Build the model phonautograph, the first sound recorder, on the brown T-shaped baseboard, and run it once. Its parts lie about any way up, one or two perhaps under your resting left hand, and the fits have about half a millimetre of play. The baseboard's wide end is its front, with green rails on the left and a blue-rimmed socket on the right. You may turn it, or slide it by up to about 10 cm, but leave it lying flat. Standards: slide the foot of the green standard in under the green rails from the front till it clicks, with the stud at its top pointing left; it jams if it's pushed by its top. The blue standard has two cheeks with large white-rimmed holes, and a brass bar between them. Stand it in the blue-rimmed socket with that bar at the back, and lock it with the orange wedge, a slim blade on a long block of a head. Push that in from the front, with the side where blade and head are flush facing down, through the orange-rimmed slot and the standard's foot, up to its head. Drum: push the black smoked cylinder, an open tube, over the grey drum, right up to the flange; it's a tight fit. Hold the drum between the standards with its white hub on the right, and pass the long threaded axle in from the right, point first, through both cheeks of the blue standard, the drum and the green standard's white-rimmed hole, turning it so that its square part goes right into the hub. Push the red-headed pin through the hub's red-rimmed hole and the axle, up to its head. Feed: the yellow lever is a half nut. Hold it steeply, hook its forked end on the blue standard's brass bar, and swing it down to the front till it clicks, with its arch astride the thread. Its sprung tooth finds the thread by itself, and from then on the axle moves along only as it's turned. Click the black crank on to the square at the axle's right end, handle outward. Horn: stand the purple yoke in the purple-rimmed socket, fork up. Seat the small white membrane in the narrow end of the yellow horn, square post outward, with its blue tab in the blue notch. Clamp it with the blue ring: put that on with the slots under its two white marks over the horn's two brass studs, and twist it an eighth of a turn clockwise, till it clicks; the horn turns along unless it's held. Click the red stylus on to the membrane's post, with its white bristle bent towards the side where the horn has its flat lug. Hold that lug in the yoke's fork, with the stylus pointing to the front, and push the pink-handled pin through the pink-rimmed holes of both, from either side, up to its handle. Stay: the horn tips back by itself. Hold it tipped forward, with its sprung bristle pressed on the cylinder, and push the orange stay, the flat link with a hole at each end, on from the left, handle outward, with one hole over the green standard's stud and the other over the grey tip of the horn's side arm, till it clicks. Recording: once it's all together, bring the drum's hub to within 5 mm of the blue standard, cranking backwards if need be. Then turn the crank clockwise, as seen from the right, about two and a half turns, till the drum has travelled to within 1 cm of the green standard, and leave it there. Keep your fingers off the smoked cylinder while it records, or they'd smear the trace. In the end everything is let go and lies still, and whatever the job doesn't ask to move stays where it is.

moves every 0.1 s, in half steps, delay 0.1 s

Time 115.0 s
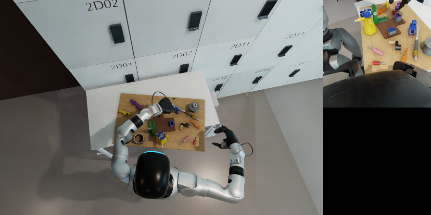C569 R579756305418556516525509597054e580715241 L511766342492598483593514534040e464726303

R536508491500514496505 L468514538510456503500
R525504494500508496505 L465514539512454503500
R515496501502504496505 L463512535513454502500
R513496500502504496505 L462512533513454502500
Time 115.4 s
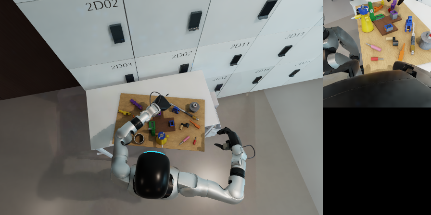C569 R582757304420557520529508595054e580716240 L506770347495599485581513557037e463729302

R511496501501504498505 L459512529513454502500
R511496501501504498505 L457512528513454502500
R508496502501502498505 L455514525513454502500
R506498501501502498505 L454514522514454503500
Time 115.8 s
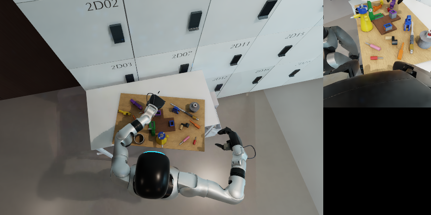C569 R583757304421557521530508595054e580716240 L499773351499599488562510578037e463732300

R503498499500500500505 L449516517516454503500
R502498501500500500505 L446516516516454503500
R500500500500500500505 L448516510515458505500
R498500499500500500505 L458514508515466505500
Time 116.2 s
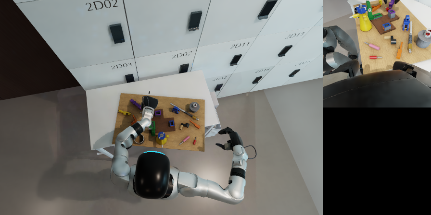C569 R584757304421557521531507595054e580716240 L491778353502600493538506592037e463736298

R498500499500500500505 L463514508514472507500
R499500502500500500505 L471506508511482505500
R499500502500500500505 L479506506508488506500
R500502500498500499505 L485508504508494506500
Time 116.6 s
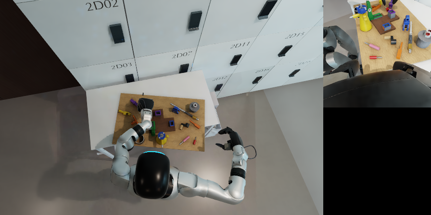C569 R584757305421557521531507595054e580715240 L486781353502600497523502597037e464739297

R501502498498500499505 L483510503507494508500
R501502498500500500505 L486508502507496508500
R501502498500500500505 L489508504507496508500
R500500500500500500505 L490508502508496506500
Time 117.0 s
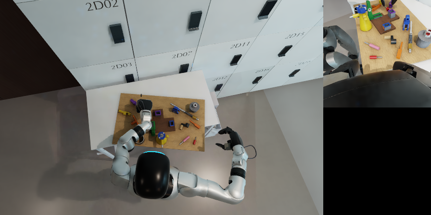C569 R584757304421558521531507595054e580715240 L484783352501600499518501598037e465740296

R500502500500500500505 L490506502506496505500
R500502500500500500505 L492500503505498507500
R500500500500500500505 L496496505505502507500
R500498500500500500505 L497494505505504507500
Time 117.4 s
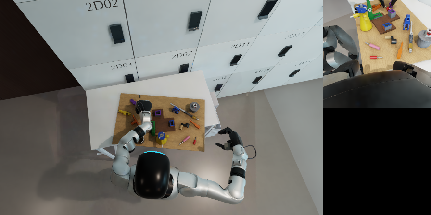C569 R584757304421558521531508595054e580715240 L483785352501600500515500599037e466741295

R500498500500500500505 L499494506505504507500
R500498500500500500505 L499494506504504506500
R500498500500500500505 L499494506504504506500
R500500500500500500505 L500494504505504504500
